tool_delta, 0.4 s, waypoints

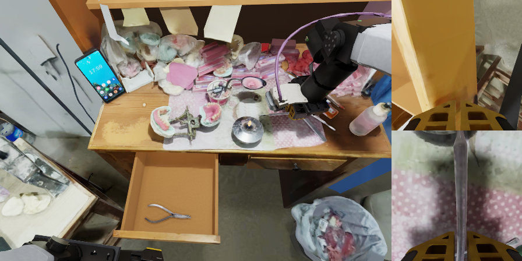R 225 498 325, -21 98 3, -22 -7 97, 6. L -129 577 -8, 4 84 54, -17 53 -83, 0. Camera 707, -5 87 49, 100 6 0

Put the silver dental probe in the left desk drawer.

R505500483496500499494 L502504511519498488500
